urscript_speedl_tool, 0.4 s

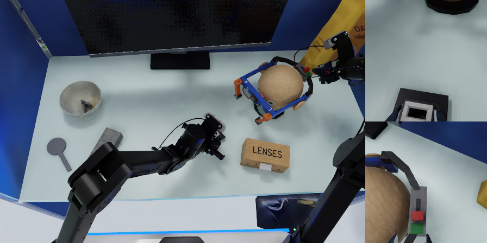R 422 658 529, -42 71 57, 85 8 52, 26. L 110 831 386, 60 53 59, 70 -1 -71, 30. Camera 864, 0 89 46, 100 0 0

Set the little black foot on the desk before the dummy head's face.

speedl(in_tool([0.000, 0.000, 0.000, 0.00, 0.00, 0.00]), a=5) # right
rq_move(179) # right
speedl(in_tool([-0.002, 0.005, 0.002, -0.01, 0.00, -0.01]), a=5) # left
rq_move(255) # left
